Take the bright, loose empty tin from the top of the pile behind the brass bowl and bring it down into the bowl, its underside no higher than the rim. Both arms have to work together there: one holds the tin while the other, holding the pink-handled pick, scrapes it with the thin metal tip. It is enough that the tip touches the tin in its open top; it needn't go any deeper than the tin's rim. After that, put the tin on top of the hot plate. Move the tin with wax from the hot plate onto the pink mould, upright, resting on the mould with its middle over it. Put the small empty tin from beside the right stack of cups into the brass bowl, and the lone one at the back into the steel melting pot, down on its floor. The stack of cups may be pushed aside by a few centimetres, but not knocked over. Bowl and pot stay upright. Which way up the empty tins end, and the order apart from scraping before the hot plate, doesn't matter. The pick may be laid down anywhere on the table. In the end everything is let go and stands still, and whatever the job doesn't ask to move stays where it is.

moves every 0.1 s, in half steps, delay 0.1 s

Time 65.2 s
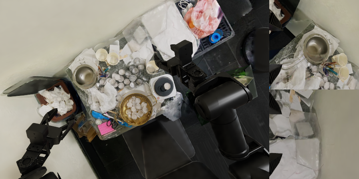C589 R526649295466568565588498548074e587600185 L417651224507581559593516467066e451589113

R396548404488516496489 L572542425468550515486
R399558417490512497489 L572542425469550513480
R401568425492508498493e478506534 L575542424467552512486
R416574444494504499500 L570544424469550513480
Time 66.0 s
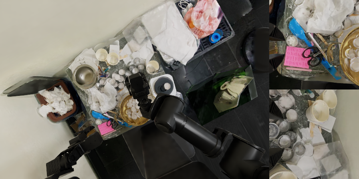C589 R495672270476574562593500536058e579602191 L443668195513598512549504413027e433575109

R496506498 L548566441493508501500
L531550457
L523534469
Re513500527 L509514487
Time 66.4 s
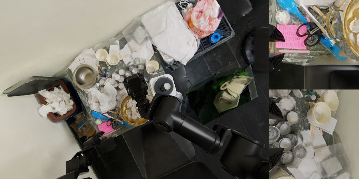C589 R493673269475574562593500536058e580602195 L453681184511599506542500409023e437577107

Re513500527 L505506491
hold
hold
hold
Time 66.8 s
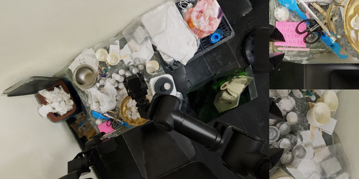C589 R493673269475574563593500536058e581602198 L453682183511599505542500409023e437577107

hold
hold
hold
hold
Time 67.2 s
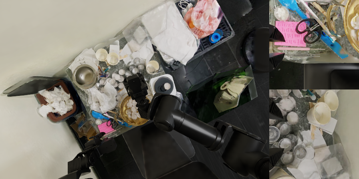C589 R493673269475574562593500536058e581602198 L453682183512599505542500409023e437577107

hold
hold
R500510500500500500492 L502506501500500500490
R501520498500500500492 L503512499500500500490
R500534496500500500494 L504524500500502500493
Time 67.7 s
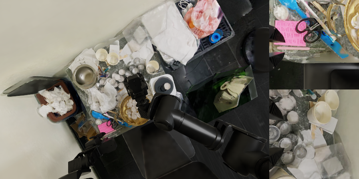C589 R493675269476574563593500536055e581602199 L454683182512599505542500409018e438577107

R497542496e496500529 L504534500
R499540497e499498538 L503530499
R502530501 L501524498
R498516499 L499516502
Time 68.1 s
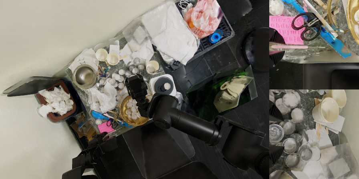C589 R493682269476574563594500535051e581602203 L454689182512599505541500409014e440579108

R496506498 L499510502
R496500500e504498527 L499506502
R496502498e506496532 L499508502
R499502502501498498478 L500508500502498501487
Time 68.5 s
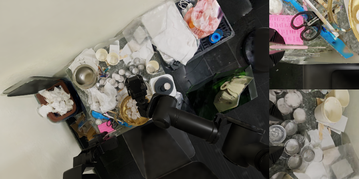C589 R493684269476574562594501535051e580602205 L454690182512599505541500409012e440580109

R498502499501498498478 L501508498502498501487
R498500499500500500483 L502506496500500500494
R498500499500500500492 L502504496500500500494
R498500499500500500492e502498510 L502502496500500500494
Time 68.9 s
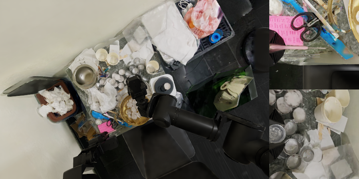C589 R493684269476574563593500536037e581601207 L454690182511599506541501409007e440580109

R498500499500500500492 L502504496
L502504496
L502504496
L502504496
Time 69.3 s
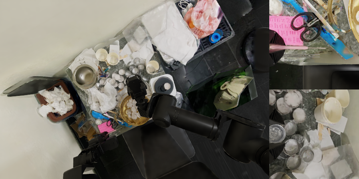C589 R493684269476574563593500536037e581601208 L454690182511599506541501409007e440580109

L502504496
L502504496
L502504496
L502504496
L502504496
L502504496
L500500496
L501494494
L501496494
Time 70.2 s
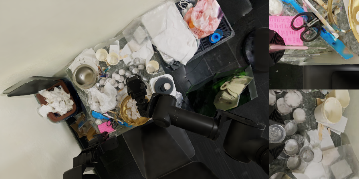C589 R493684269476574563593500536037e581601209 L454690182511599506541501409007e440580108

hold
hold
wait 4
L499500502498500499514
L501502503
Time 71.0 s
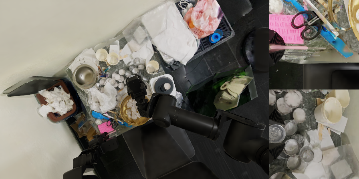C589 R493684269476574563593500536037e581601209 L455690181512599506541500409008e440580108

L500506504
L503508499500500500494
L502506501500500500491
L503506499500500500493
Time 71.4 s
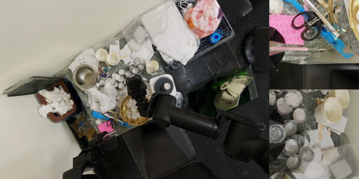C589 R493684269476574563593500536037e581601209 L454690182512599505541500409014e440580108

L505506496500500500488
L505506496498500499490
L505506494498500499493
L505506494498500499493
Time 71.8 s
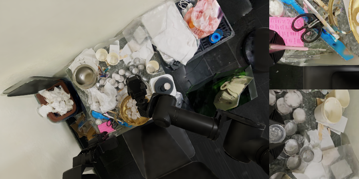C589 R493684269476574563593500536037e581601209 L454690183511599506541501409007e440580109

L505506494498500499493
L505506494
L505506494
L505506494
L505506494
L505506494
L505506494
L505506494
L505506494
L505506494
L505506494
L505506494
L505506494
L505506494
L506502492
L505496491
L505498489
L503500495
L501500498500500500514
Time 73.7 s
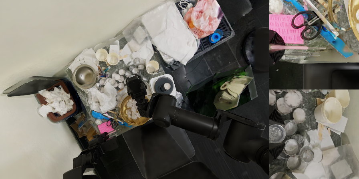C589 R493684269476574563593500536037e581601209 L455690181512599505541500409007e440580108

hold
hold
L501500498500500500494
L501500498500500500491
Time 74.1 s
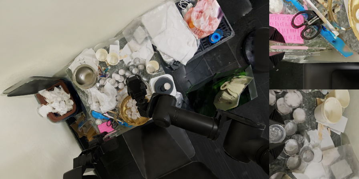C589 R493684269476574563593500536037e581601209 L455690181512599505541500409017e440580108

L500500500500500500493
hold
hold
hold
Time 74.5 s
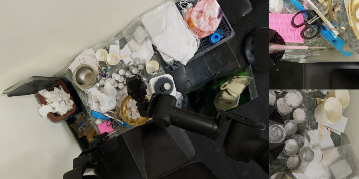C589 R493684269476574563593500536037e581601209 L455690181512599505541500409010e440580108

hold
L499502502
L501504503
L502504501
L504506500
L503506499
L504504500
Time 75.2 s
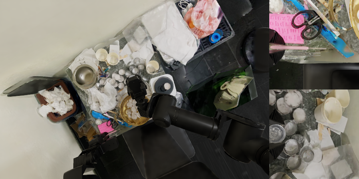C589 R493684269476574563593500536037e581601209 L454690181511599505542500409009e440580108

L504502500
L503502499
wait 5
L503502499500500500491
L503502499500500500491
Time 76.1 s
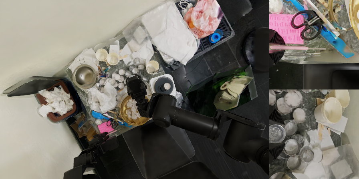C589 R493684269476574563593500536037e581601209 L454690181511599505541500409009e440580108

L503502499500500500493
L503502499500500500493
L503502499500500500493
L503502499
R500492500 L503496499
R500484500 L501492498
R499464497500498500490 L501480498
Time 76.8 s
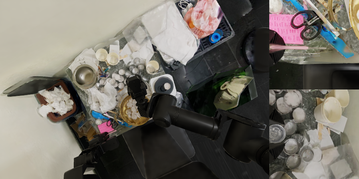C589 R493683269476574563593500536037e582601209 L455690182511599506541500409007e440580108

R499450493500494500490 L497472501
R497448485501480503490e549490532 L495458506
R495454475499468502490e560486542 L493450510
R495470461502452501490 L493442519
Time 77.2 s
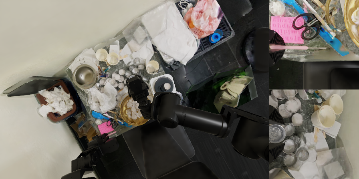C589 R493675266470575560590500545037e589600213 L455684182512599505541500409007e439578107

R490478450501442503490 L493440523504502502493
R499490445501438498490 L495444536510510507493
R493488447502438501490 L499450542512514513493
R493490447502436501490 L508460554517520515493
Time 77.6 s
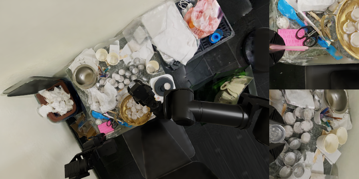C589 R492672256448574542563500577037e601594223 L454673187508599508537505407007e436575107

R497490445500436500490 L512466565522524518493
R498490447502438501490 L516474571525528522493
R498492447502438501490e511472539 L518476574525530522493
R499494445501436498490e503476538 L521478574525530522493
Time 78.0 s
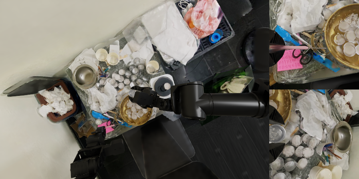C589 R491670246435574518527500596037e607588233 L455667198497598521521521405007e435577109

R498492447501438498490 L516480573526530524493
R500498448502444501490 L520482571525528522493
R502506447502448501490 L519482568523528521493
R506524449501464498490 L519486559520524519493
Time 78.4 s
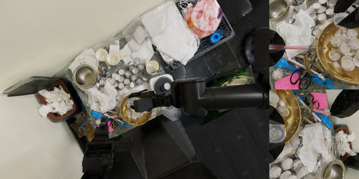C589 R491669233434574485477500597037e605583241 L459663215487589543491542410007e437581114

R503534454500480500490 L523492552519520516493
R504538462498490499490 L529502535512514511493
R504540475 L533508519505510507493
R501526485 L531510509503504504493
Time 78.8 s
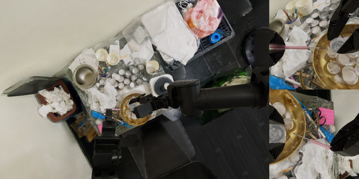C589 R491676225437574476465500593037e602584242 L464662225484583554475550417007e440585117

R501518489 L529512501
R500508496 L521510499
R498502495 L513506497
R497500496 L504502497
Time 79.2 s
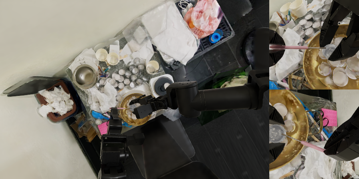C589 R492679224438574476464500593037e601585240 L470664225484582555474550418007e443588118

L501500498
R497500496
R497498496
hold
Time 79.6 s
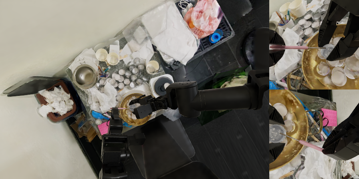C589 R492679224438574476464500593037e601585240 L470664225484582555474550418007e444588118

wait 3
L501508503
L504516505
L510520503
L513518502
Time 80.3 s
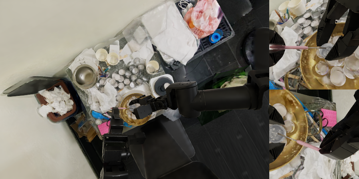C589 R491679224438574476464500593037e601585240 L471666225484582555474550417007e445589119

L508514502
L504512502
L494508504
L487504503
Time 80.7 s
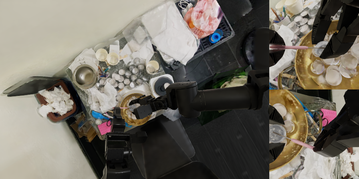C589 R491679224438574476464500593037e601585240 L472669225484582555474550417007e447590119

L482502504
L479500503
L488494501
L500490500
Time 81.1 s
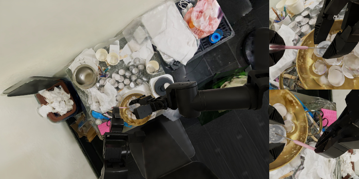C589 R491679224438574476464500593037e601585240 L471669226485582555474550418007e446590119

L509494500
L515498501
L512506499
L507512499
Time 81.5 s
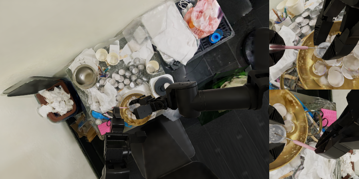C589 R491679224438574476464500593037e601585240 L472668226484582555474550418007e447590119

L496510498
L488504501
L484502501
L481502502
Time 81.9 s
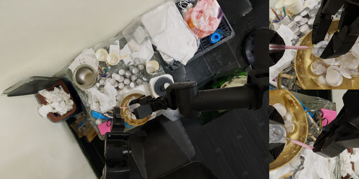C589 R491679224438574476464500593037e601585240 L472670226485582555474551418007e447590119

L484502501
L487502500
L491502500
L491502500
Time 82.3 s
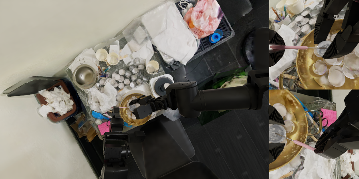C589 R491679224438574476464500593037e601585240 L471670226485582555474551418007e446590119

L494502499
L496502500
L496502498
hold
hold
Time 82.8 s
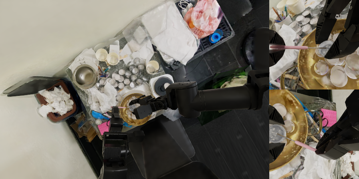C589 R491679224438574476464500593037e601585240 L470670226484582555474551418007e446590119

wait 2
L488494496496496495494
L477486493491490491494
R507488504500502500490 L459472479484478483493
R512476506500504500490 L453464465478468473493
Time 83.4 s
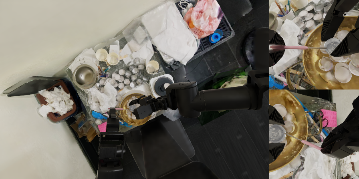C589 R492678223438574476464500593037e602585241 L465670223485586548482545413007e443588118

R525454517502508501490 L460474437474464471493
R536434523502512501490 L473490412473462470493
R558436536500514500490 L483506393472462468493
R573448546499512502490 L482512390473464470493
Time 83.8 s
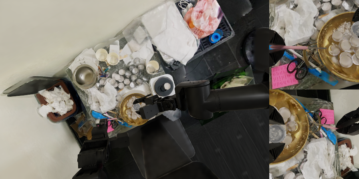C589 R499669227436574480470500595037e611579242 L457668206495597525515525404007e439582113

R593468563502512501490 L487524399475468474493
R606480570502514501490 L492532410478472477493
R614488572501514498490e576436478 L494550436487482486493
R614492572499514497490e565438477 L499562459493490492493
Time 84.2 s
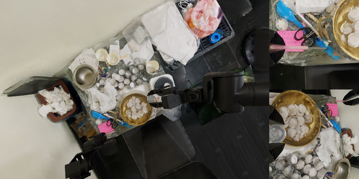C589 R518662240434574486479500598037e627566241 L454674186509599507538503408007e438576106

R616496573500514500490 L509562478496494494493
R620502573501514498490 L509556496
R624506570502514496490 L512542504
R621504571501514498490 L511530505
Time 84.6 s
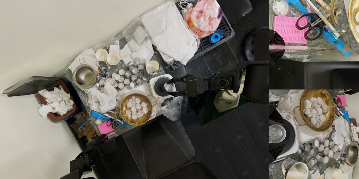C589 R541660254433573492489500599037e638553238 L453687180511599504542499409007e441578106

R612506562499512497490 L509516509
R601506556502512496490 L511508510
R569504540501508498490 L511502510
R546504524 L511500510
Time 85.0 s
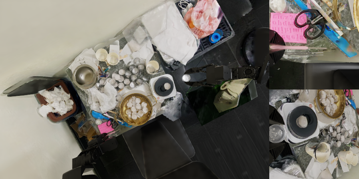C589 R560660265432574498496500600037e642546237 L453690180511599504542499409007e442580107

R520502510 L512500508
R509502505 L512500508
L510500507
L510500507
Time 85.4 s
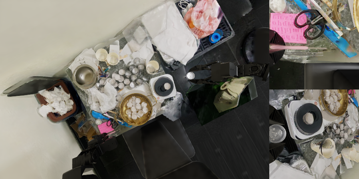C589 R566661268433574498497500600037e642546236 L453690180511599504542499409007e442580107

L512498508
L512498508
L510500507
L510500507
L512498508
L512498508
L510498507
L510500507
L512498508
L510498507503500499514
L510496507503500499505
L512480508503502499506
L510464507
L513436518504502497512
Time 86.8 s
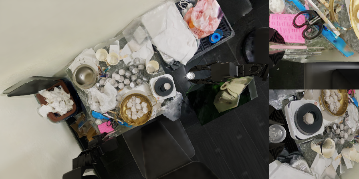C589 R566661268433574498497500600037e642546236 L454688181512599504542499409014e441580107

L522412527505502496511
L542414553506504492508
L558428572506506488500
L571440590508508484500
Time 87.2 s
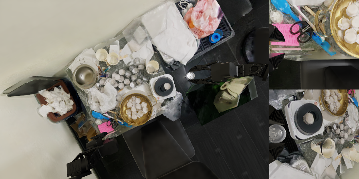C589 R566661268433574498497500600037e642546236 L460673187516599505540498408024e439578107

L578446598511508483500
L587456598511508483506
L590466596509508482506
L595476591509508482511
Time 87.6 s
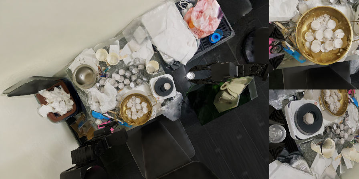C589 R566661268433574498497500600037e642546236 L476664204528596508534498406027e444588118

L597482588508508484508
L600484585508508484512
L599484587508508484509
L600486585507510481512
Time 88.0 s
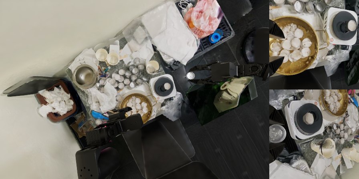C589 R566661268433574498497500600037e642546236 L493661219539592510530498405038e451596130

L600484585507510481509
L599486584508508484512
L601488583507508486509
L603498575505506489509
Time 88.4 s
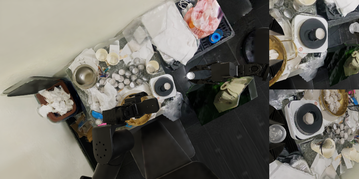C589 R566661268433574498497500600037e642546236 L516659238552585511523499403052e462601148

L605504572505504491505e539498583
L600510555503504495500e531492576
L583514549
L562510532
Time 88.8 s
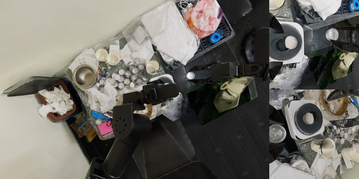C589 R566661268433574498497500600037e642546236 L534661250556582512521499402059e470601162

L539504520
L517500511e490494520
L509496505e484496514
L500496504
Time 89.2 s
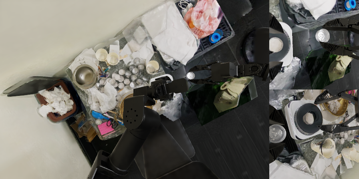C589 R566661268433574498497500600037e642546236 L543663254557582511521499402059e475600169

L504494505
L504494505
L504494505
L504494502
L504496502
hold
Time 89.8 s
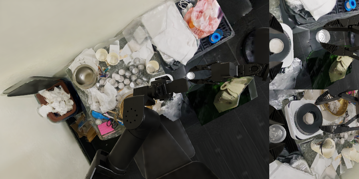C589 R566661268433574498497500600037e642546236 L543663254556582512520500402059e474600170

hold
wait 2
L499510502500500500491
L501520503500500500491
L501536503500500500493
